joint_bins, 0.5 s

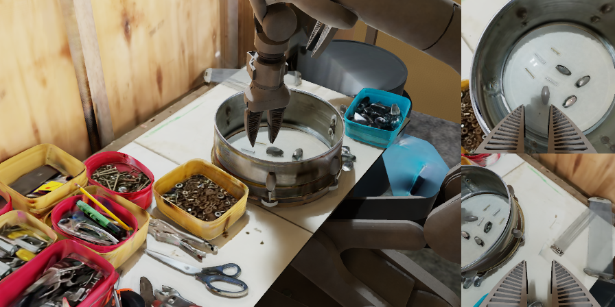R joints 47 -69 -130 -109 91 -61 13, 535 -263 216, 30 26 -92, 64 -77 0, 41. L joints -35 26 130 -90 -133 60 13, 507 98 135, 8 -7 -99, -66 -75 0, 41. Camera 49 1015 881, 40 -68 -61, -86 -51 0

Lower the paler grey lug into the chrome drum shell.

128 128 128 128 128 128 128 89 98 177 120 117 185 152 78 90
